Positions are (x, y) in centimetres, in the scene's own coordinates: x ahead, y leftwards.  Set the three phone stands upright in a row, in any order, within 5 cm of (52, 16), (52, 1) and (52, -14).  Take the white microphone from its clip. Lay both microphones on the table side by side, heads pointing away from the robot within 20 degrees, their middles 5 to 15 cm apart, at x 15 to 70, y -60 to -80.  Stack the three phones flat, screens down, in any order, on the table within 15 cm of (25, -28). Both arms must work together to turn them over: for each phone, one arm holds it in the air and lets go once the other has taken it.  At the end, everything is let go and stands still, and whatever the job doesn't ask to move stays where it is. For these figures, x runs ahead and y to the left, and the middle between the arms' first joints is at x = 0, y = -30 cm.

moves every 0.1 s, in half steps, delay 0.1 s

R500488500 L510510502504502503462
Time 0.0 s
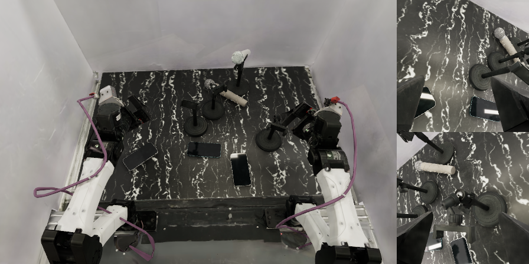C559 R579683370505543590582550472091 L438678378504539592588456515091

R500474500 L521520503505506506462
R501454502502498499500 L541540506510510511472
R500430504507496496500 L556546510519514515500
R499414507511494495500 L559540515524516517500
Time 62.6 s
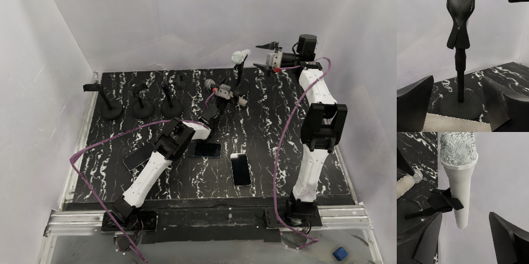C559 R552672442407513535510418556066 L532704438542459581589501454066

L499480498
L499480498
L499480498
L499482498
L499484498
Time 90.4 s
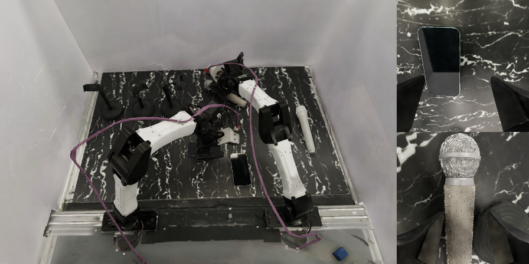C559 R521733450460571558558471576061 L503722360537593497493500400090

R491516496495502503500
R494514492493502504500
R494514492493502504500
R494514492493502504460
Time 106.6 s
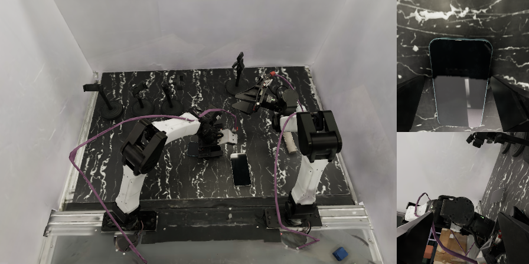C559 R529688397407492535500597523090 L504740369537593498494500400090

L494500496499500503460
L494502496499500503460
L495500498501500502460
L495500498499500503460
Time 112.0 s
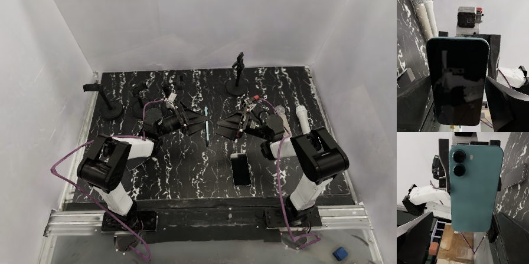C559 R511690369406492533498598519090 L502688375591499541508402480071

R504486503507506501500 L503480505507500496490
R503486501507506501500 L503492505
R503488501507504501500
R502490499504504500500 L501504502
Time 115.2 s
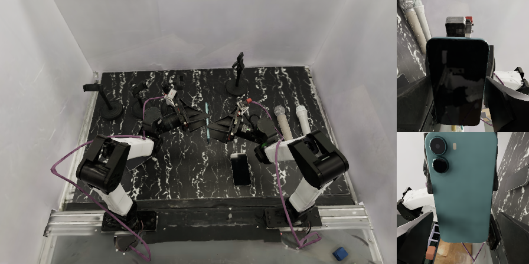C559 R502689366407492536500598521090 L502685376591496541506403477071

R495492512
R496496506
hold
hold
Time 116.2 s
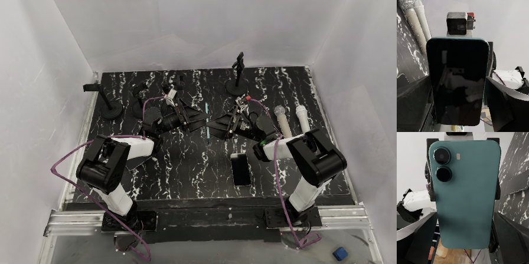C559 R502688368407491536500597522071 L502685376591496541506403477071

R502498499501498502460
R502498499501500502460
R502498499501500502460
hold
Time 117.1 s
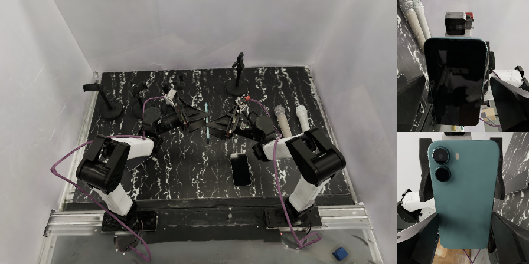C559 R501689368407492536500598522071 L502685376591495540506403476091

R503494496
R503494496
R503494496
R501494497 L496498502
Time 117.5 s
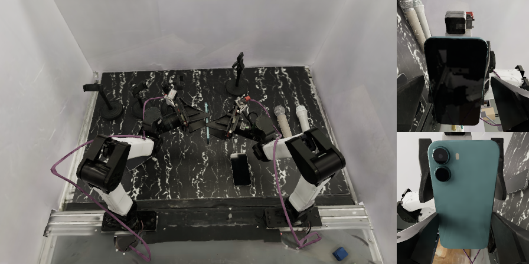C559 R501689368407492536500597522071 L502686376592496540506403477091

R501494497 L492498502
R510496497 L476498501
R519496497 L460498500
R534510497497502495490 L433500500496498500500
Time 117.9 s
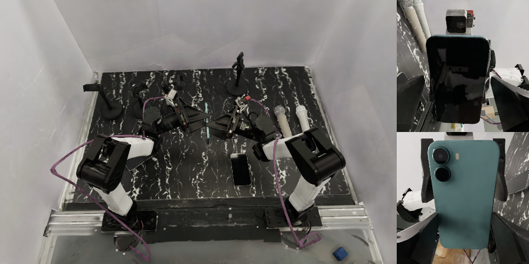C559 R502688368407491535499597523071 L500686376592496540505403477091

R547520495495504489490 L416500493493500499500
R540516496496504488490 L435494486493502499500
R535530494493506481490 L435488481489506496500
R530550492489508474490 L433488477484508495500
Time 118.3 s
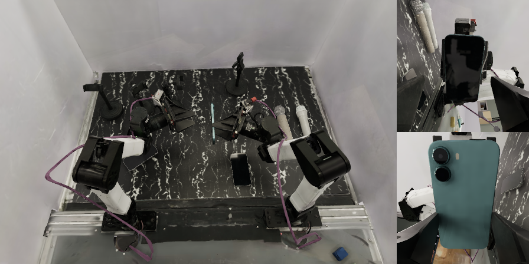C559 R508689368408494538502598521071 L488687378590497543506402481091

R530566492485508470490 L430496477479508495500
R533580495482512464490 L419498480475506495500
R532588497481514458490 L420498477470508493500
R529580495483514461490 L437498476472510494500
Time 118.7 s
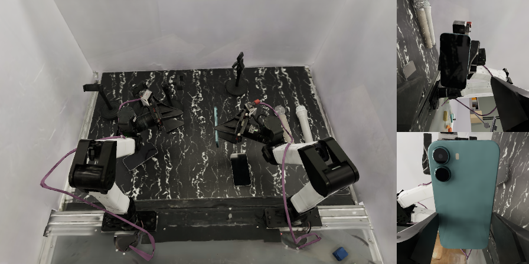C559 R511696367410507542515598516071 L475687378591498542502401490091

R521582489485512456490 L452500475475508495500
R516586483487510451490 L467502474478508495500
R508592476489506443490 L484500477483508497500
R502590468491502437490 L492500479488506499500
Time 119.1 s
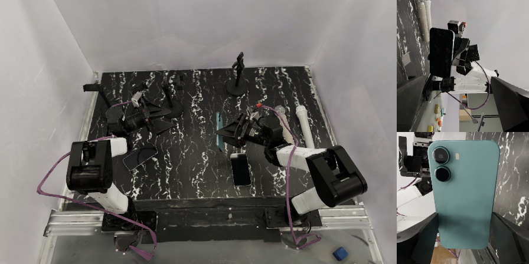C559 R514705366416526548534594509071 L468687377592499540500400499091

R496584464493498436490 L496498484491504500500
R494574470495498436490 L500498487493502499500
R496566475499500436490 L499496489
R499564476499500436490 L500496491
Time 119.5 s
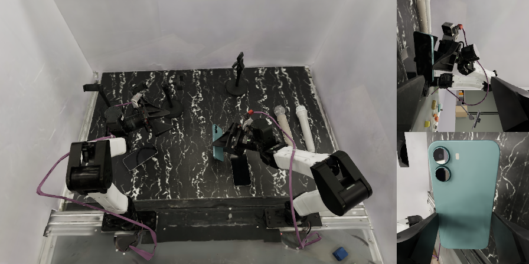C559 R512717360426551545559581506071 L468687376592500539499400501091

R501562475499500436490 L498496492
R504562476499500436490 L499500494
R500556482499498436490 L499504498
R497556486500496433490 L500506500
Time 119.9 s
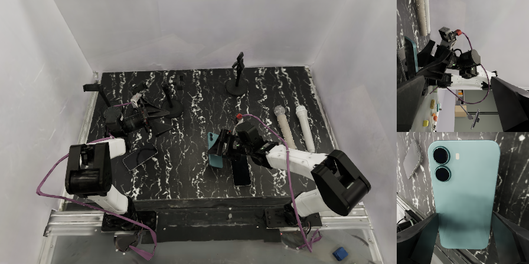C559 R509723356441568544577563508071 L468686375592500539499400502091

R493542495501492435490
R489530501503488434490
R488522504504484436490
R489522501505484433490
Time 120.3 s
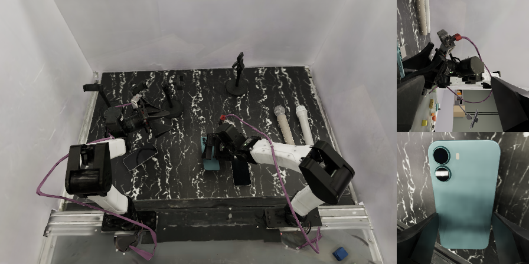C559 R503727357457580543590541513071 L468686375592500539499400503091

R494524496504482431490
R499526494503482429490
R508528494501484435490
R519530493500488442490
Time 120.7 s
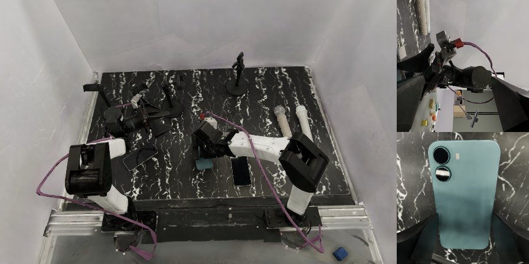C559 R495728358473587542596519522071 L468686375592500539499400503091

R531536491499492453490
R538538490500494464490
R536532491499496471490
R531528491500496478490
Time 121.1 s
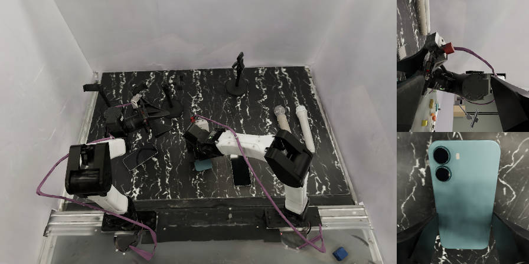C559 R496732358483589542597507524071 L468686375592500539499400503091

R529530490499496480490
R526532489497496481490
R526534489498496483490
R528538488497496481490
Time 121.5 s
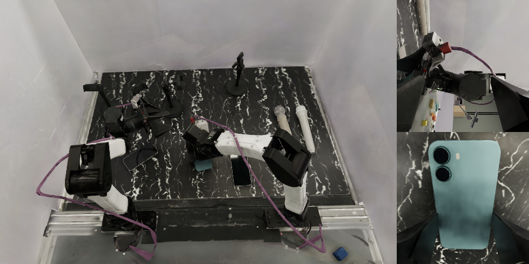C559 R496734358483589542597506524071 L468686375592500539499400503091

R530536488497496481490
R530532488497496481490
R530528488498496483490
R531524487498496483490
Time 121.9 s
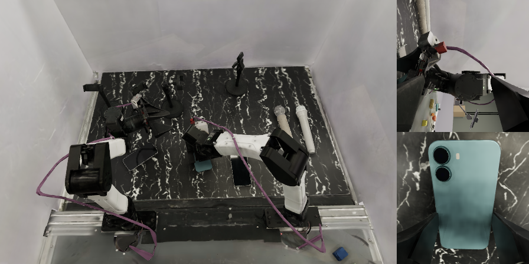C559 R495736358483589542597506524071 L468687375592500539499400503091

R531522487497496481490
R530520488497496481490
R530520488497496481490
R527518487498496483490
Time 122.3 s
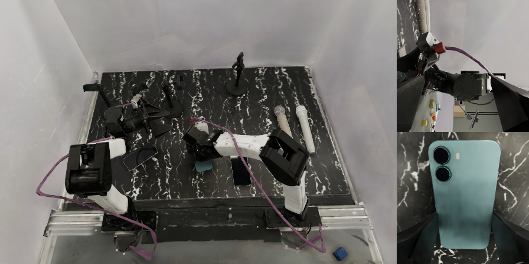C559 R496736358485589543597505525071 L468687375592500539499400503091

R525514488497498486490
R520510490497498490490
R513506494497500495490
R507504496
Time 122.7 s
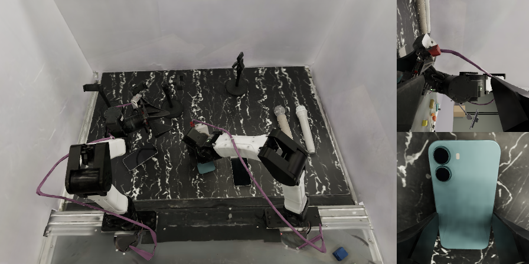C559 R499738357489590542596499527071 L468687375592500539499400503091

hold
hold
hold
hold
R498500501500502500521
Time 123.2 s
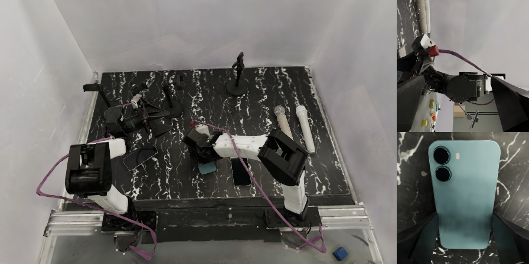C559 R499738357490591541596499527071 L468687375592500539499400503091

R498500501500502500521
R498500501500500500520
hold
hold
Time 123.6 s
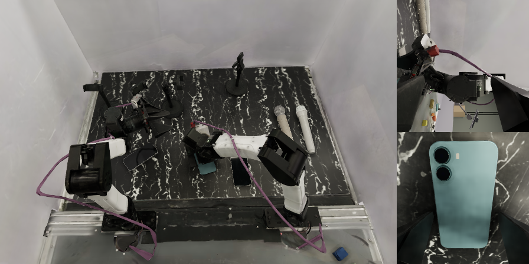C559 R500738357490590541596499526090 L468687375592500539499400503091

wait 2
R498496501
R498492501
R498474501
R498456501
R506432499501502502500
R513410500502504504500
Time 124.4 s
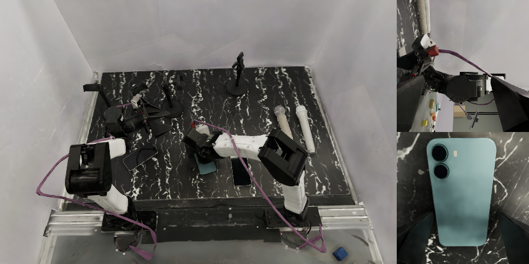C559 R500737356492591540596497526090 L468687375592500539499400503091

R543412497500510504500 L511500495
R565418497501514506500 L521500489
R573438495499516507500 L526498489
R593466490496518502500 L544494480
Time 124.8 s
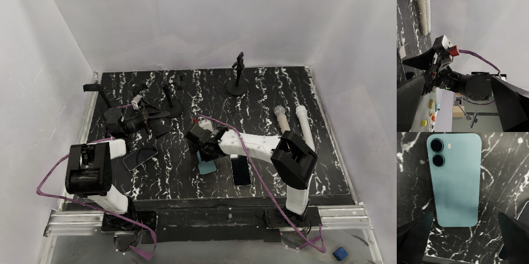C559 R506726356491590542597498524090 L469688374592501539499400505091

R601486483493520499500 L557490476
R604494480491520500500 L567488469507498501500
R577490484495516503500 L551482477509498500500
R566486485496514504500 L531478487509496500500
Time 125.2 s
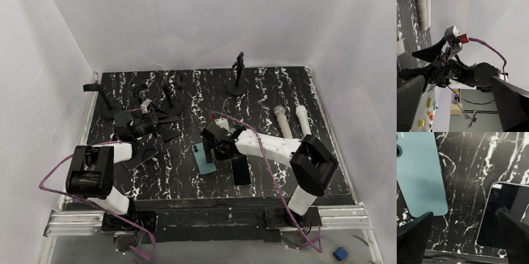C559 R521726354498592540599496515090 L479689369593502536500400506091

R554486487495512507500 L516478496509494500500
R556492483494512505500 L515480495509494500500
R555492486494512505500 L517480489507498501500
R544494485494508505500 L515482490506498499500
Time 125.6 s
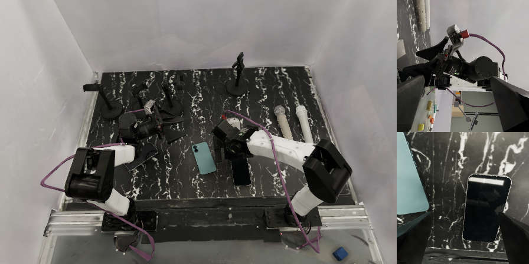C559 R529724353499592540600497509090 L481689369592502538500400505091

R535494485493506504500 L512484492506498499500
R524496486495502503500 L508486494
R522496485495502503500 L505484493
R522498485496502504500 L504482494506500499500
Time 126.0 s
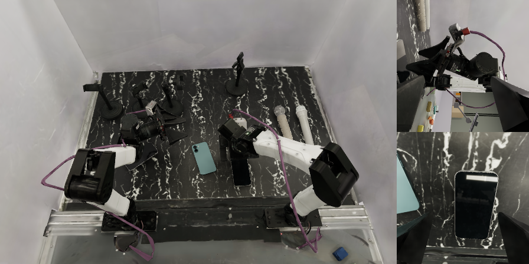C559 R532724353500592539600497506090 L482689369592502539500400506091

R524496486496502504500 L504482494506500499500
R527496487496502504500 L504482494506502499500
R525494488496502504500 L504484494506502499500
R518496487 L503490496
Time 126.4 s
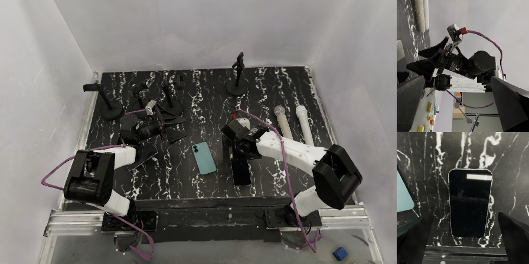C559 R535724352501592539600498504090 L482687368592501539500400503091

R512498488 L502496499
R507498487
R507498487
R507498487
R507498487
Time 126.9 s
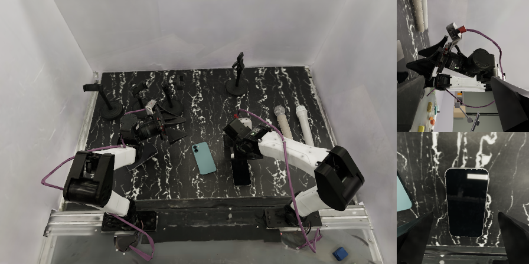C559 R536724352500592539600498504090 L483687368592501539500400503091

R506498490
R504498494
hold
hold
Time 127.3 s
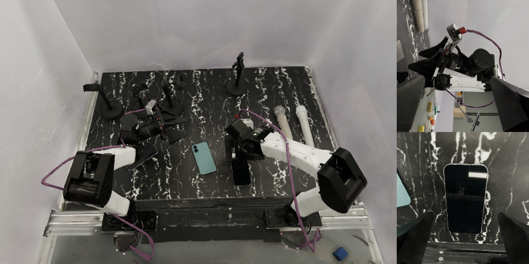C559 R536723351499593537600499504090 L483687368592501539500400503091

hold
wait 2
R501508502
R500516500
R500534500
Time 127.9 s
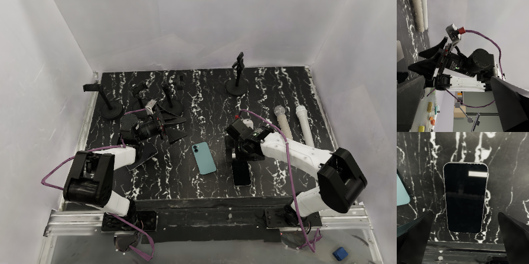C559 R537724350500593536600499504090 L483687368592501539500400503091

R494546505
R489538510
R485538514
R483536515506502504500
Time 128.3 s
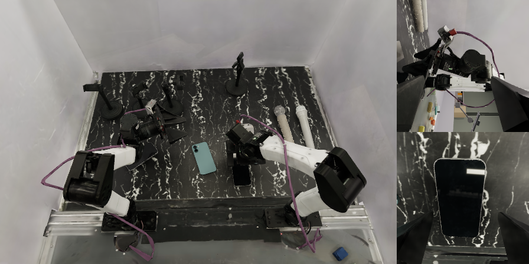C559 R538730348500594535600498504090 L483687368592501539500400502091

R485534514
R488534512
R487528515
R487524515
